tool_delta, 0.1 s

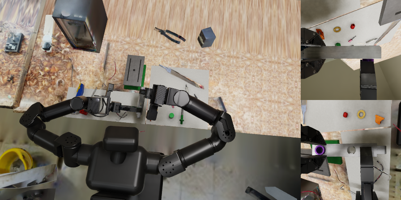R -31 1259 410, -32 87 37, -93 -37 7, 23. L -65 1317 322, 93 36 -3, 32 -88 -36, 26. Camera 1445, 0 96 28, 100 0 0

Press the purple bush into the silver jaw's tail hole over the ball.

R500500503500500500477 L499501500500500500474
